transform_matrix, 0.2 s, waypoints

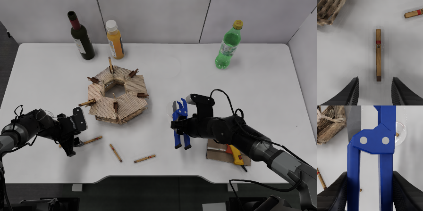R 256 -81 139, 33 45 -83, 5 -89 -46, 46. L 235 268 54, 10 -23 -97, -93 -37 -1, 37. Camera -5 -8 859, 42 0 -91, 1 -100 0
right matrix: 0.941 0.049 0.334 0.256 -0.112 -0.888 0.446 -0.081 0.318 -0.458 -0.830 0.139; gripper: 0.046
left matrix: 0.360 -0.928 0.099 0.235 -0.898 -0.373 -0.231 0.268 0.251 -0.006 -0.968 0.054; gripper: 0.037

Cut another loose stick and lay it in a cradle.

right matrix: 0.941 0.050 0.334 0.256 -0.111 -0.888 0.446 -0.081 0.319 -0.457 -0.830 0.139
left matrix: 0.366 -0.925 0.101 0.232 -0.893 -0.380 -0.239 0.266 0.260 -0.003 -0.966 0.054; gripper: 0.038
